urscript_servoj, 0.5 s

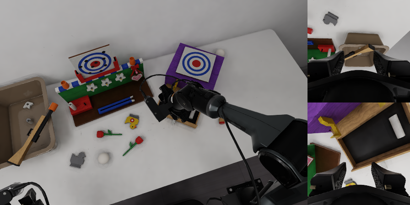R joints 23 107 -66 0 34 -87, 376 -138 80, 29 12 -95, -90 -31 -31, 54. L joints 13 41 -30 -3 46 2, 199 331 209, 61 12 -79, -17 99 2, 55. Camera 130 -7 767, 37 -11 -92, -30 -96 0
servoj([0.4021, 1.8619, -1.1562, 0.0054, 0.5945, -1.5155]) # right
rq_move(117) # right
servoj([0.2319, 0.7239, -0.5274, -0.0453, 0.8036, 0.0420]) # left
rq_move(113) # left

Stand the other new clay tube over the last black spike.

servoj([0.3601, 1.8110, -1.1442, -0.1438, 0.8339, -1.7062]) # right
rq_move(112) # left
